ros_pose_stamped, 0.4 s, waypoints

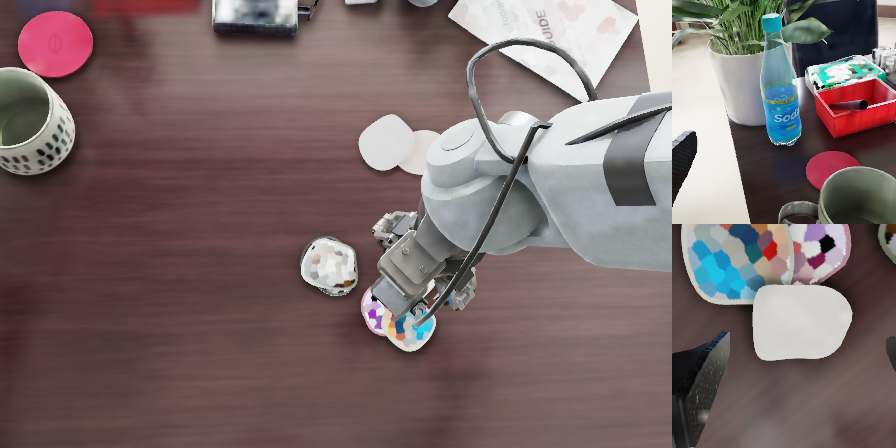R 306 -175 42, 0 1 -100, 70 71 1, 78. L 427 343 247, 94 -23 -24, -25 -97 -2, 100. Camera 156 -20 872, 24 -8 -97, -2 -100 8
right_pose: {position: {x: 0.3061, y: -0.1753, z: 0.0417}, orientation: {x: -0.378, y: -0.926, z: -0.005, w: 0.000}}
right_gripper: {position: 0.0782}
left_pose: {position: {x: 0.4272, y: 0.3426, z: 0.2470}, orientation: {x: 0.782, y: -0.104, z: 0.611, w: 0.068}}
left_gripper: {position: 0.1004}

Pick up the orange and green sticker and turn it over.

right_pose: {position: {x: 0.3045, y: -0.1767, z: 0.0112}, orientation: {x: -0.378, y: -0.926, z: -0.001, w: 0.003}}
right_gripper: {position: 0.0730}
